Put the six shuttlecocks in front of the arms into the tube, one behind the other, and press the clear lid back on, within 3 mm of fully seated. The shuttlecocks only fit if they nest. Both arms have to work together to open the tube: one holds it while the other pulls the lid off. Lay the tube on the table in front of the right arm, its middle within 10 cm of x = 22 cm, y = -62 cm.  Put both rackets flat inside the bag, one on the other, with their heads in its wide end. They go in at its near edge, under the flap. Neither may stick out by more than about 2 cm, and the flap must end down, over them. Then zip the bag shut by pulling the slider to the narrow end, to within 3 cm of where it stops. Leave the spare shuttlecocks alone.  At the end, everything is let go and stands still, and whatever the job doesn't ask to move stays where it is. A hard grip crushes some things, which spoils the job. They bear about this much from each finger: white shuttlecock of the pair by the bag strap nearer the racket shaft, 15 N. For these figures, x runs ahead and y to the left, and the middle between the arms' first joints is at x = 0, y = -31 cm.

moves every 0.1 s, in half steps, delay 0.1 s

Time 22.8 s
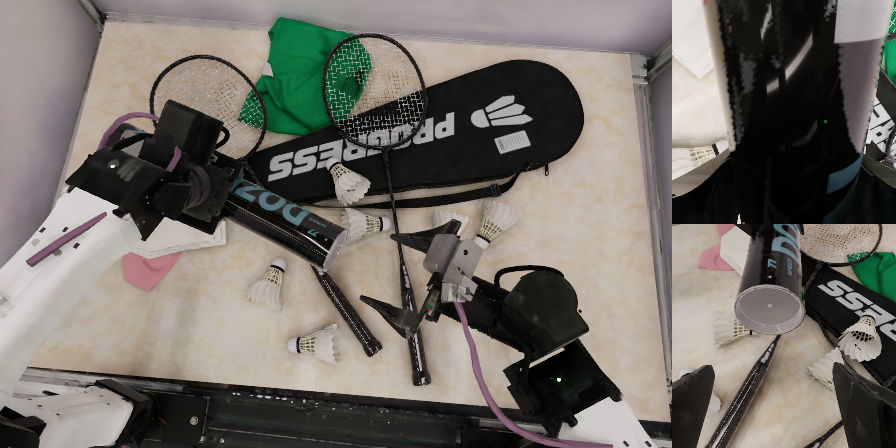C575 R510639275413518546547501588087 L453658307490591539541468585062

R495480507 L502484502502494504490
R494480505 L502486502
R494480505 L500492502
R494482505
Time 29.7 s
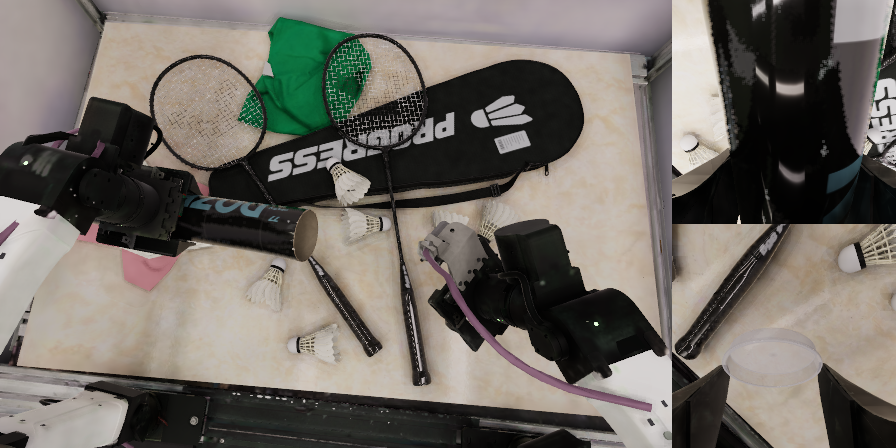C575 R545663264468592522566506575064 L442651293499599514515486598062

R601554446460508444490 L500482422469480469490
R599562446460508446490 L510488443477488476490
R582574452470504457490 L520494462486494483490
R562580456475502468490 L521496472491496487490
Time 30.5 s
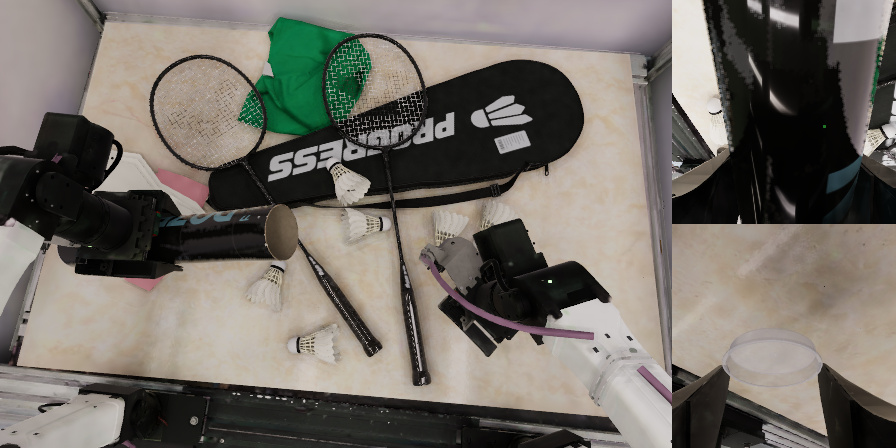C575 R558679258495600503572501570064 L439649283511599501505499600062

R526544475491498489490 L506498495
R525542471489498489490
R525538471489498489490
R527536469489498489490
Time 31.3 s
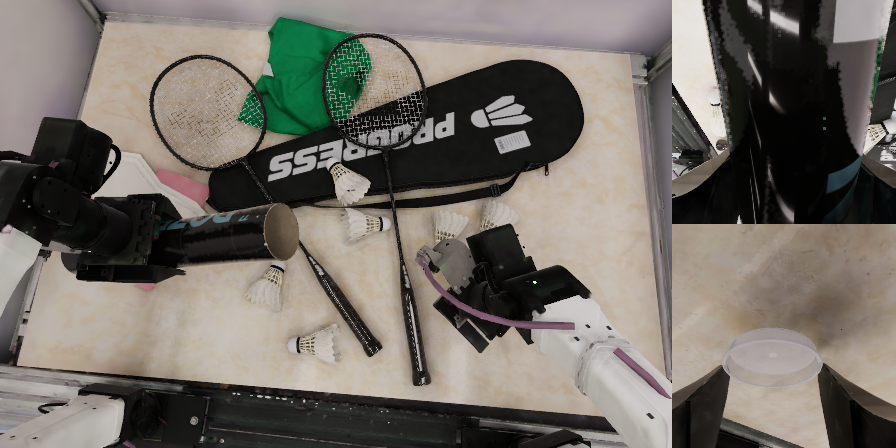C575 R558686259495600505572500570064 L440649282513599500502500600062

R527520467487498489490
R527516465487498489490
R527514465487498489490
R527514465487498489490
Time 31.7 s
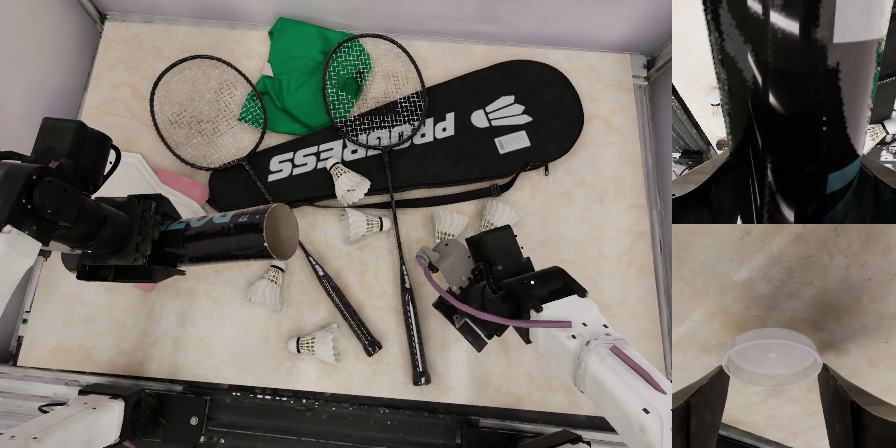C575 R558687259496600505572500570064 L440649282513599500502500600062

R525512467487498489490
R519508474489498491490
R512504481491498495490
R505500489
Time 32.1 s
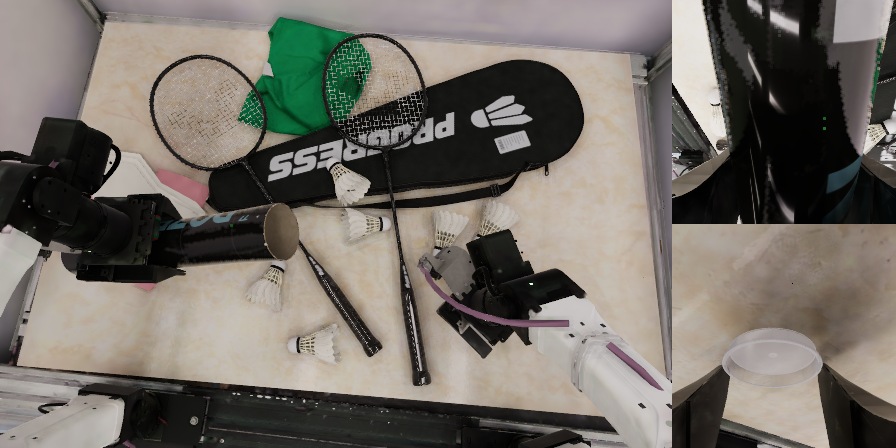C575 R561689256500600501571500570064 L440649282513599500502500600062

R501500494
hold
hold
hold
R498500502500500500515
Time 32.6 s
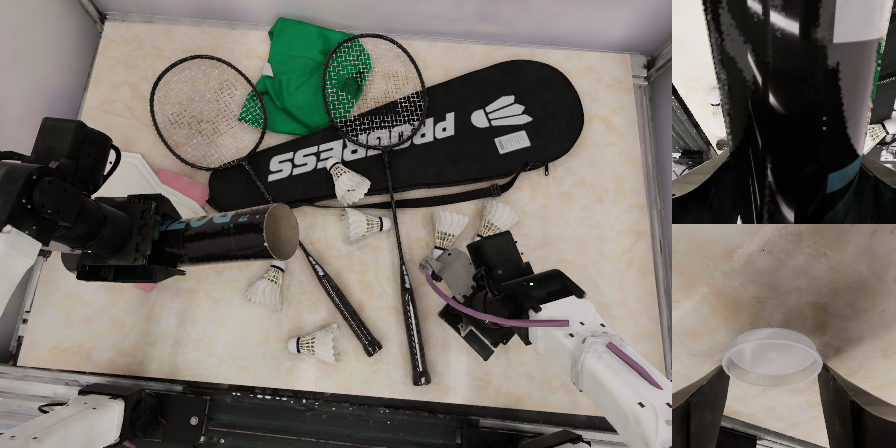C575 R562689255500600499571500571064 L440649282513599500502500600062

R498500502502500500515
R498500502502500500514
hold
hold
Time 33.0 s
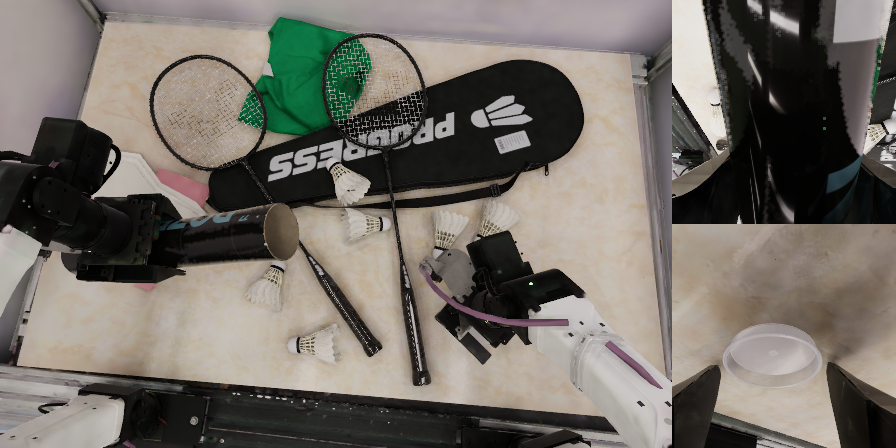C575 R562689255500600499571500571078 L440649282513599500502500600062

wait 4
R496452502
R491406509502502502500
R471400533509502507500
R449412553513504511500
R435446557511506513500
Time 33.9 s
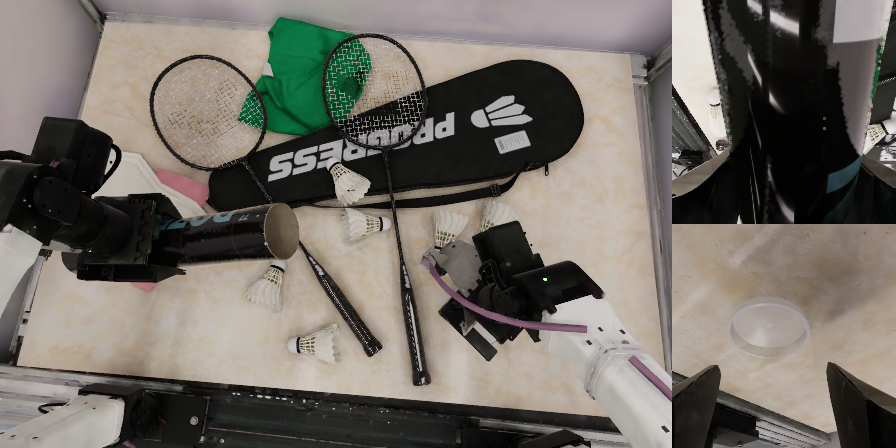C575 R560679259500600502571498571078 L440649282513599500502500600062

R447472535505506510500
R444484542505508512500
R437488553510510515500
R423486570514510517500
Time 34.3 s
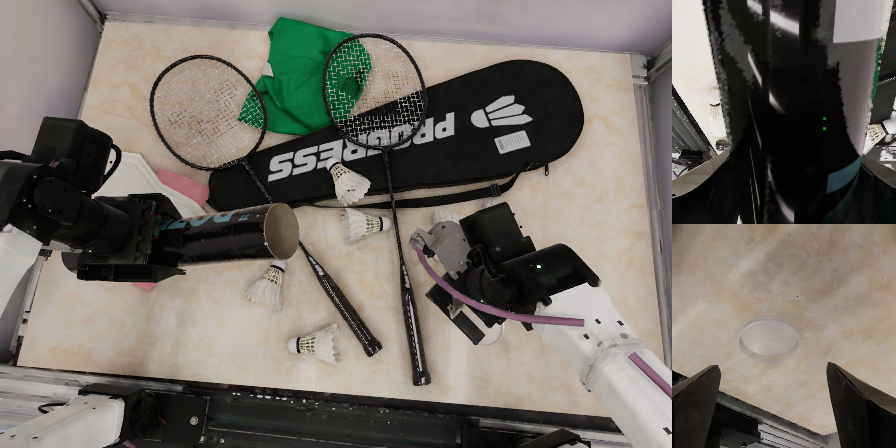C575 R554675265498600506571497570078 L440649282513599500502500600062

R428488564514508517500
R425486570516508518500
R423486574518508520500
R414484585520508522500
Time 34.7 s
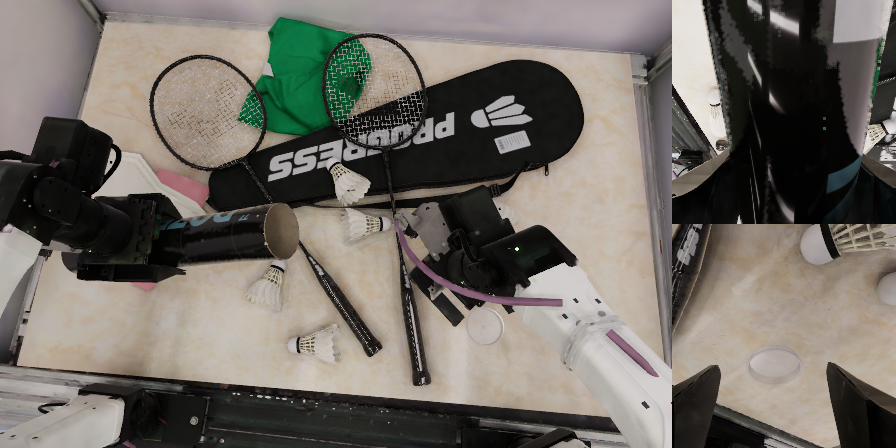C575 R547674272494599511573497568078 L440649282513599500502500600062

R423486574518508520500
R421484574518508520500
R419484576518508520500
R410482587520508522500
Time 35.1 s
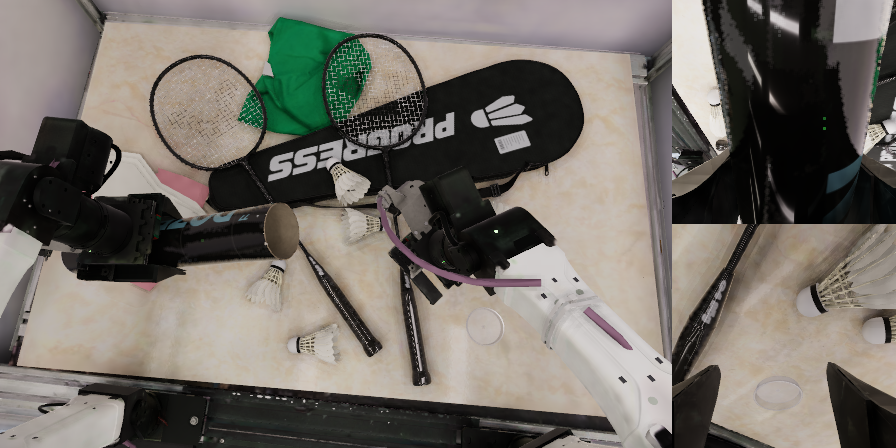C575 R539673280490598517575497566078 L440649282513599500502500600062

R419484576518506520500
R419482576518508522500
R417480577520508522500
R408478586523508524500
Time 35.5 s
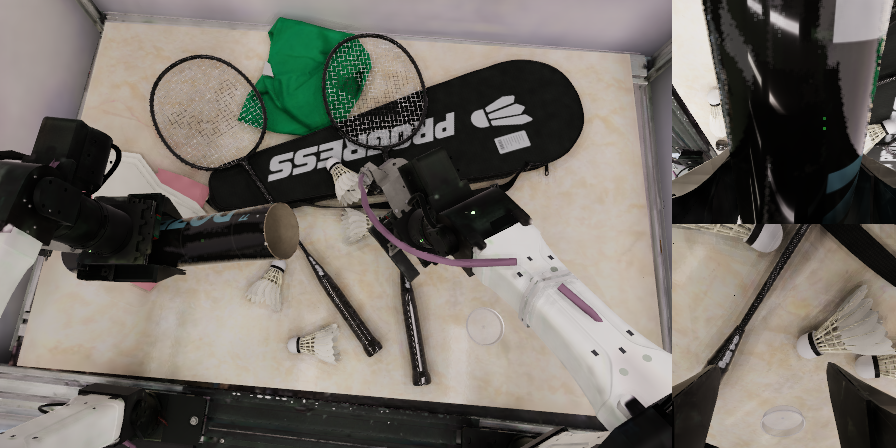C575 R530672289485596523577497564078 L440649282513599500502500600062

R417482575520506522500
R417480577520506522500
R418480581520506522500
R410476587522506522500
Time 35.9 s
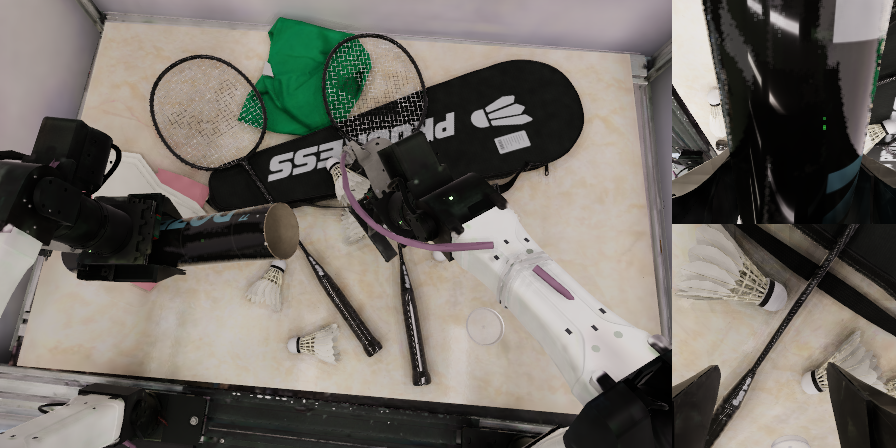C575 R522671298481594529579497562078 L440649282513599500502500600062

R417478577520506522500
R426478568518506520500
R434478561518506518500
R438476561518504518500
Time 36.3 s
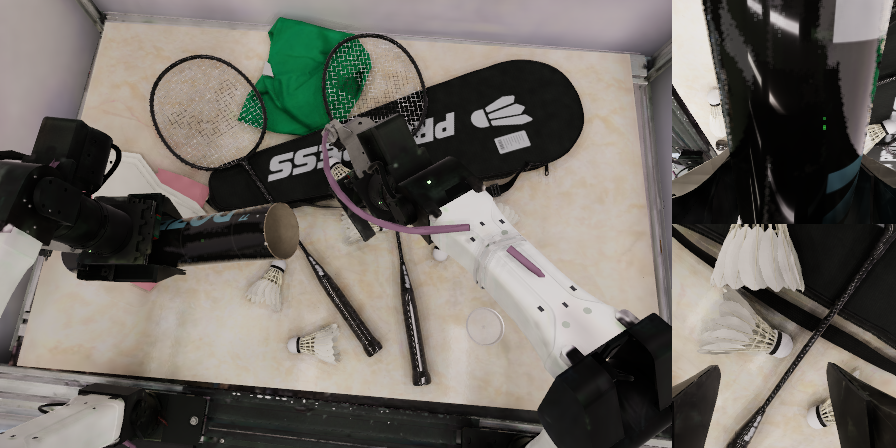C575 R514670306477591535580498560078 L440649282513599500502500600062

R441478556518504516500
R447480550516504515500
R450480545516504515500
R454480543513502513500
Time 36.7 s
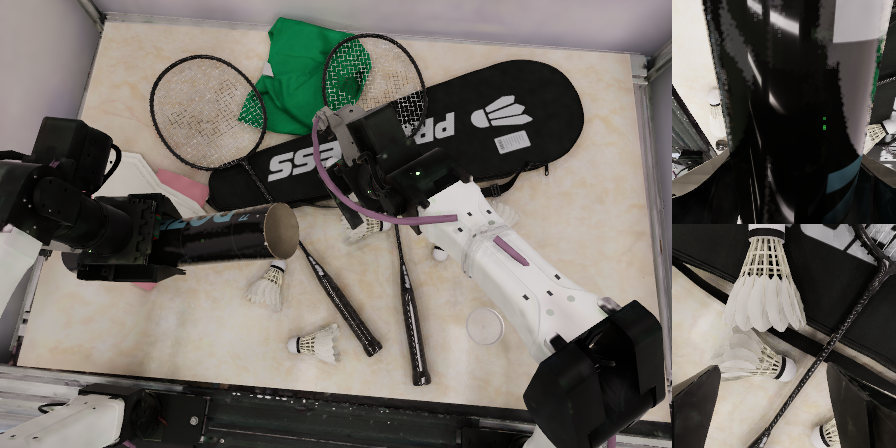C575 R509670311474589538581498559078 L440649282513599500502500600062

R456480541513502513500
R458478540513502513500
R457480536513502513500
R461482534513502513500
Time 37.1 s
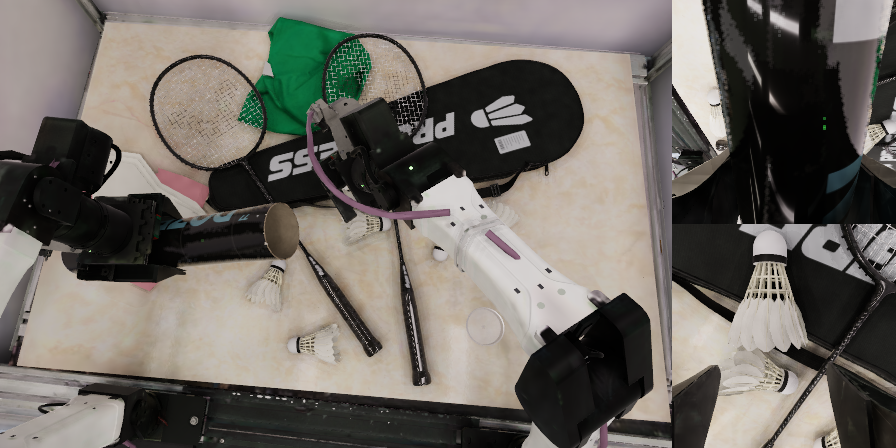C575 R506669313473588540581499558078 L440649282513599500502500600062

R463482532513502511500
R467482529511502511500
R471480527511502511500
R471480527511502511500
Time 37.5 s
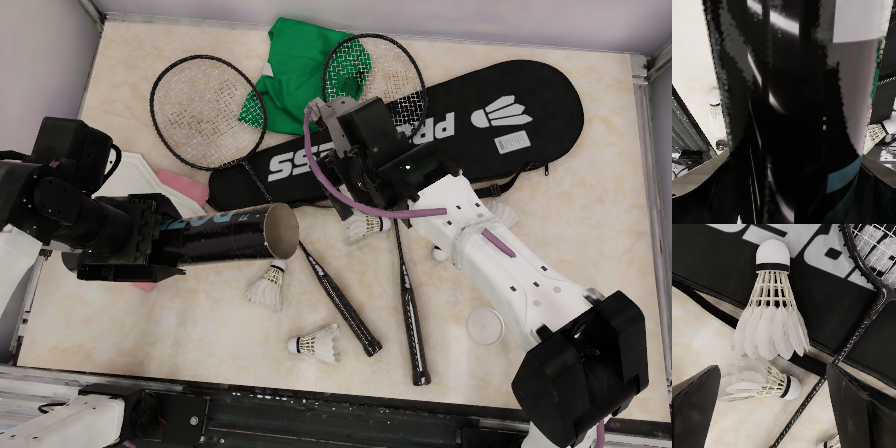C575 R505670314472587540581499558078 L440649282513599500502500600062

R472482525511502509500
R474482523511500509500
R482488516507500505500
R491496509
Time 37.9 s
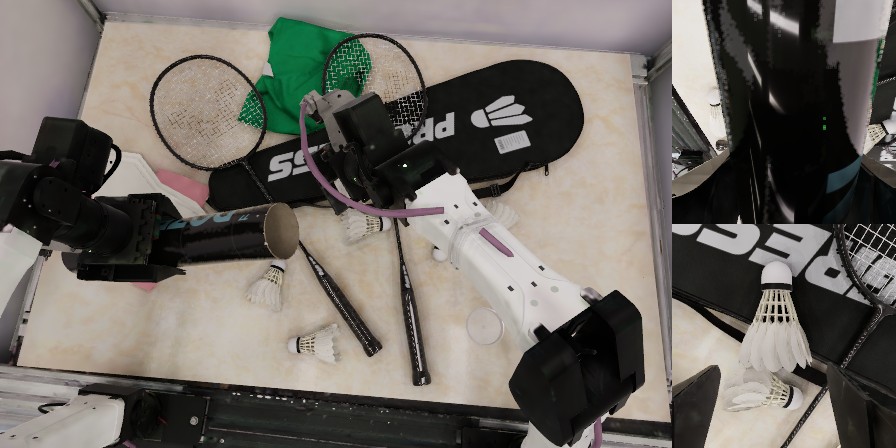C575 R502668317470585544582499558078 L440649282513599500502500600062

R498500504
hold
R504502498
R504502496
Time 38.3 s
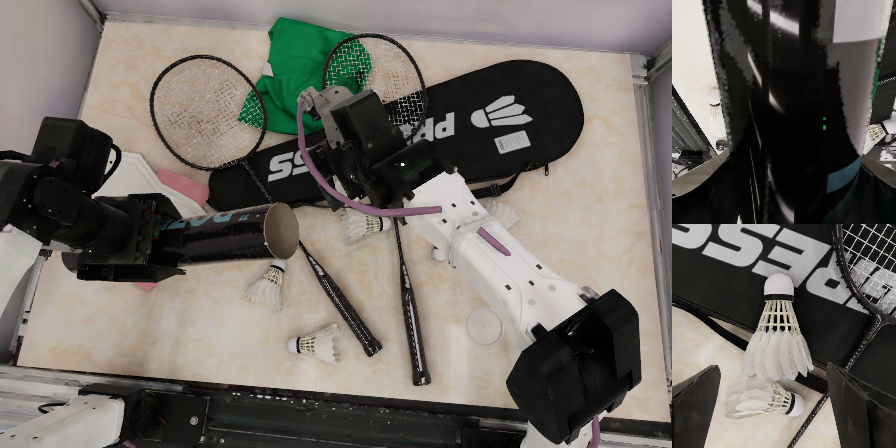C575 R501667318469584545582499558078 L440649282513599500502500600062

R504502496
R504502498
R504502496
R504502498
R504502496
R504502496
R499524506500502500484
R493542515500504500484
R490554521500506500488
R490562521500506500500
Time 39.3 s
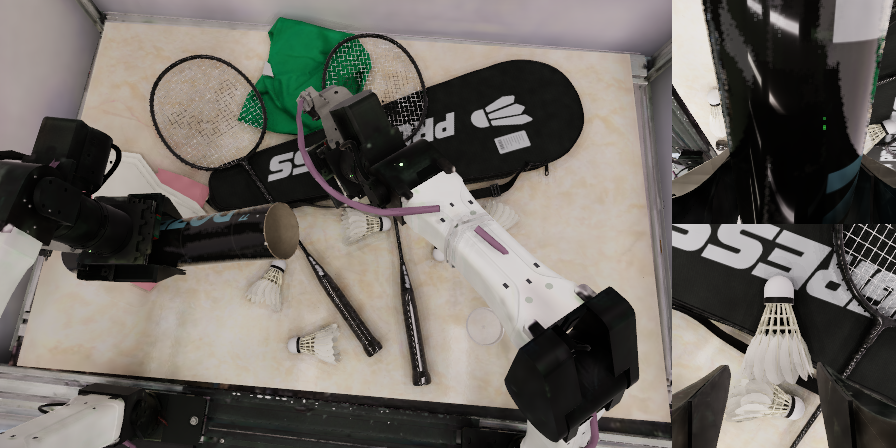C575 R501669318469584545582500557063 L440649282513599500502500600062

R492550519
R492534519
R492524519504504502500
R493524515
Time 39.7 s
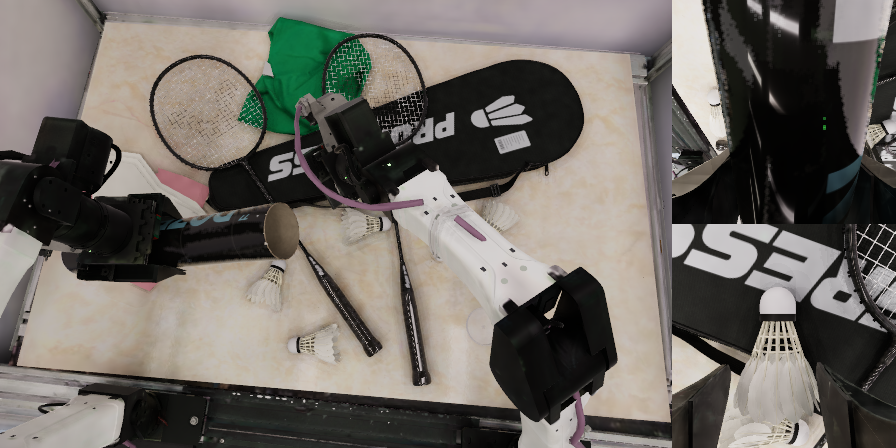C575 R500676320470584544583500556062 L440649282513599500502500600062

R495528513
R495522513
R493516515
R493512515506502501500
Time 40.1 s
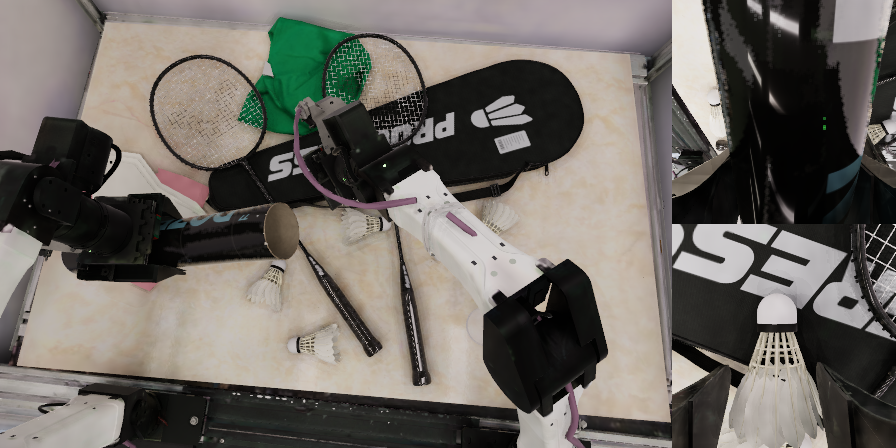C575 R499680321471585543583500556062 L440649282513599500502500600062

R495508515
R497506510
R499506508
R499506506
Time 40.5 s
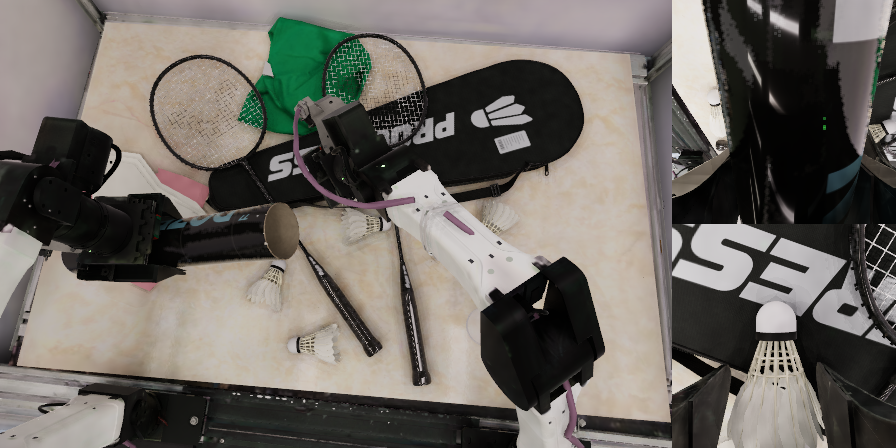C575 R499681322470584545583500556062 L440649282513599500502500600062

R499506506
R500508504
R500508500
R502506498
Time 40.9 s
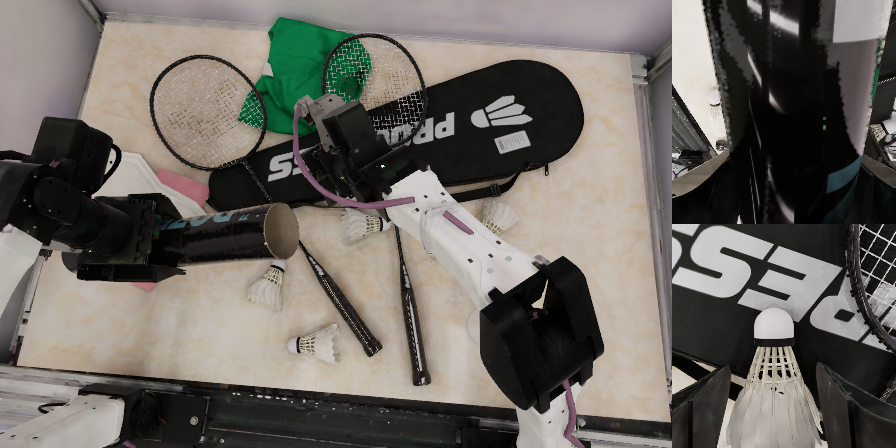C575 R499681323470584546583499555062 L440649282513599500502500600062

R502504498
hold
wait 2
R500500498498500500495
R500500498498500500495
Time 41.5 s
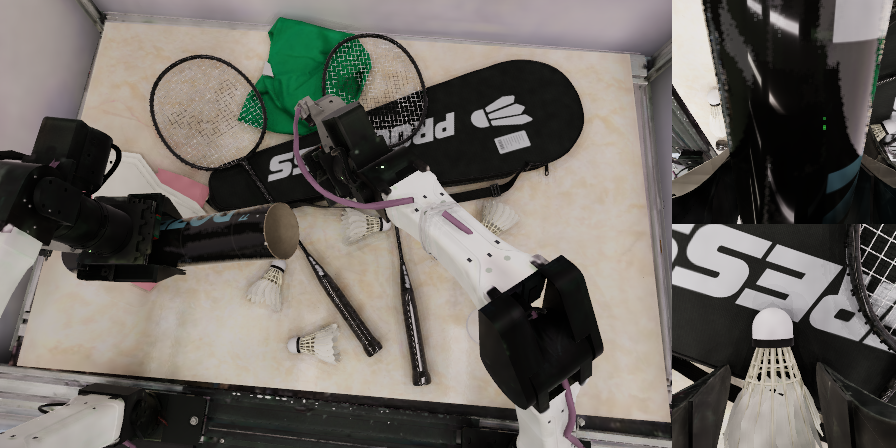C575 R499681323471584546584499555062 L440649282513599500502500600062

R500500498498500500492
R500500498498500500492
R500498498500500500492
R500498500500500500492
